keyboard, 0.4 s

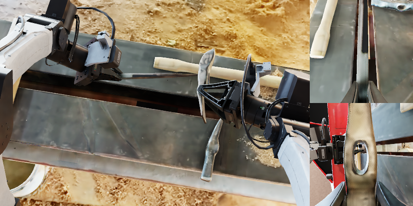R 171 680 312, -79 36 49, 36 93 -8, 32. L -26 757 387, 82 57 -8, -11 2 -99, 12. Camera 862, 8 92 38, 100 -9 0

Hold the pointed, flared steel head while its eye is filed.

R> x32 L> a14 f3 w3 x12
